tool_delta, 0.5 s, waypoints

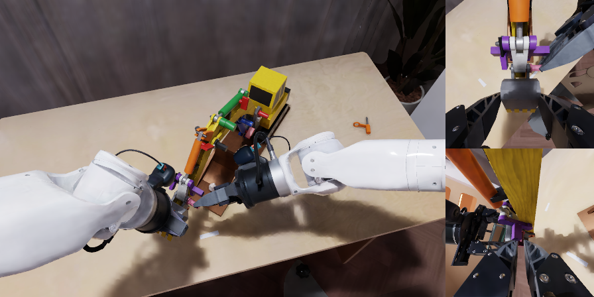R -42 649 277, -92 35 -16, 26 87 42, 10. L -111 653 253, 18 95 25, 85 -2 -53, 56. Camera 819, 0 84 54, 100 0 0

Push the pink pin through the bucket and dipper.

R501500502500500500490 L500499500500500500459
